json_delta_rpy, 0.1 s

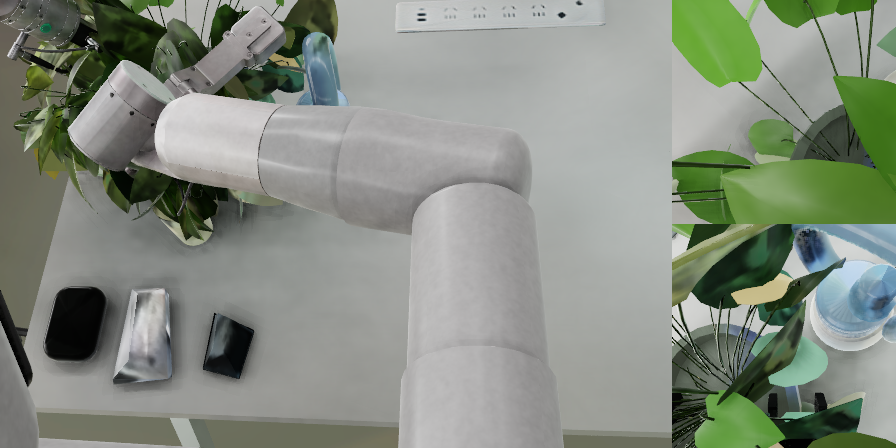R 519 41 117, 50 -12 -86, -65 -71 -28, 35. L 630 157 115, 22 -43 -87, -69 -70 17, 36. Camera 9 -211 857, 46 14 -88, 5 -99 -13

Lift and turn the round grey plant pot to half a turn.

{"right": {"grip": 0.45}, "left": {"grip": 0.45}}
